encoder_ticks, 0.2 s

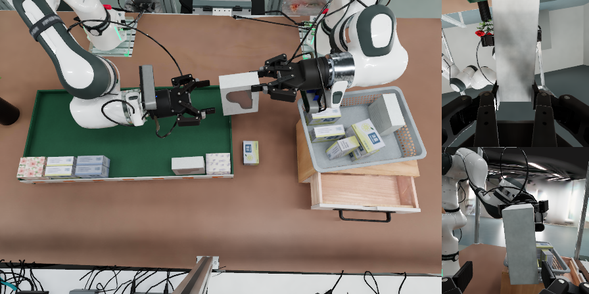R joints -6 26 40 -100 84 116 -127, 523 16 437, -20 98 -1, 98 20 8, 88. L joints -6 -4 -12 -124 -101 112 -49, 518 121 505, 12 -99 -7, 98 10 17, 40. Camera 880 48 1071, -32 -1 -95, -2 100 0
1975,2348,2508,909,2998,3373,604,88,1982,2004,1917,640,901,3325,1488,40

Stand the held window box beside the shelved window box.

2001,2394,2512,962,3030,3405,580,88,1970,2025,1905,643,851,3356,1476,0
